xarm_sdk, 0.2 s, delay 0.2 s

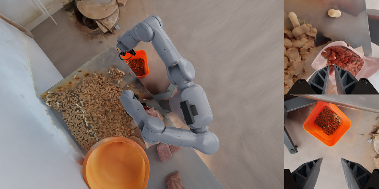R 215 -560 35, -12 -14 -98, 50 -86 6, 32. L 276 -49 73, -24 43 -87, -92 17 34, 8. Camera 248 -114 1255, -1 -4 -100, -95 30 0
right.set_servo_cartesian([215.1, -560.1, 34.8, 176.6, 10.3, 29.6])
right.set_gripper_position(333)
left.set_servo_cartesian([276.1, -48.9, 73.4, 158.6, 20.7, -108.5])
left.set_gripper_position(79)

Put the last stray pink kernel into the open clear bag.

right.set_servo_cartesian([215.1, -560.2, 34.9, 176.5, 10.2, 29.5])
right.set_gripper_position(344)
left.set_servo_cartesian([268.9, -38.1, 46.2, 157.4, 20.9, -108.5])
left.set_gripper_position(209)
